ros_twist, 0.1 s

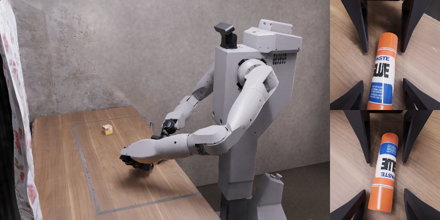R 503 78 16, 51 57 -65, 74 -67 0, 50. L 547 122 15, -52 -56 -64, -74 67 2, 50. Base. Camera 759 1628 875, -18 -92 -34, -98 20 0

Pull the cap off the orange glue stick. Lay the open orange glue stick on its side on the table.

right_twist: {linear: {x: 0.009, y: -0.003, z: 0.003}, angular: {x: 0.01, y: -0.06, z: -0.03}}
right_gripper: {position: 0.050}
left_twist: {linear: {x: 0.000, y: 0.000, z: 0.000}, angular: {x: 0.00, y: 0.00, z: 0.00}}
left_gripper: {position: 0.050}
cmd_vel: {linear: {x: 0.000, y: 0.000}, angular: {z: 0.00}}
